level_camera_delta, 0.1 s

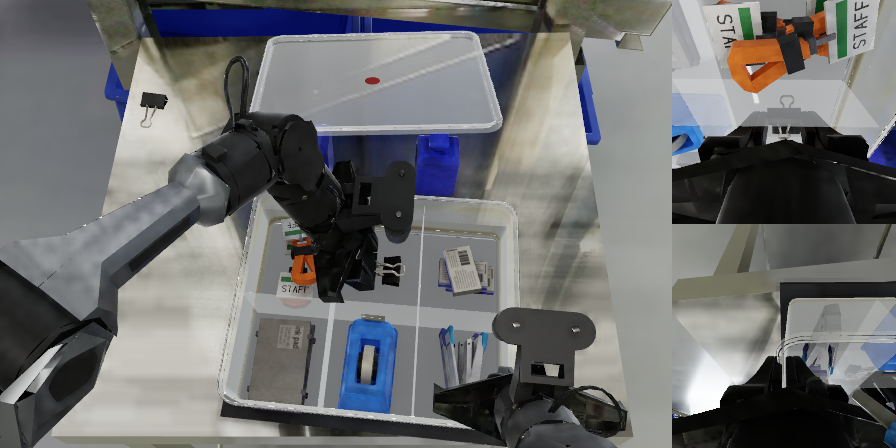R 140 639 180, 5 82 57, -99 -1 11, 3. L -3 670 326, 35 93 -5, 11 1 99, 32. Camera 705, -5 87 49, 100 5 0

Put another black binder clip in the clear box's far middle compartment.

R500500500500500500497 L499483500502500499515
